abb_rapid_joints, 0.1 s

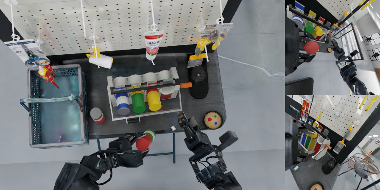R joints -2 -37 35 -105 -90 -10 -18, 511 -156 209, 90 31 -30, -7 -59 -81, 62. L joints -21 35 -43 -126 -3 49 -43, 423 2 265, 34 -70 -63, -93 -18 -31, 44. Camera 280 4 1603, 22 -1 -97, -4 -100 0
T_ROB_R: MoveAbsJ [-1.7,-37.2,34.5,-104.8,-90.3,-9.9,-18.3], vmax, fine, tool0;
T_ROB_R: g_MoveTo 62.4;
T_ROB_L: MoveAbsJ [-21.1,34.6,-42.6,-126.0,-3.2,49.4,-43.2], vmax, fine, tool0;
T_ROB_L: g_MoveTo 43.8;

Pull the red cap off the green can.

T_ROB_R: MoveAbsJ [0.3,-40.1,37.3,-107.4,-81.5,-11.1,-18.7], vmax, fine, tool0;
T_ROB_R: g_MoveTo 63.5;
T_ROB_L: MoveAbsJ [-21.2,34.7,-42.6,-126.2,-3.3,49.4,-43.2], vmax, fine, tool0;
T_ROB_L: g_MoveTo 0.0;
